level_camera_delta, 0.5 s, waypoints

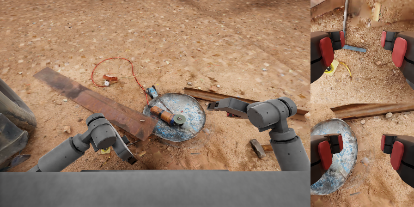R 389 745 496, 0 85 53, 94 18 -28, 106. L -160 891 291, 10 99 8, 57 0 -82, 106. Base. Camera 951, 0 80 59, 100 0 0

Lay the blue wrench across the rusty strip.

R500500500 L483497555501503502500
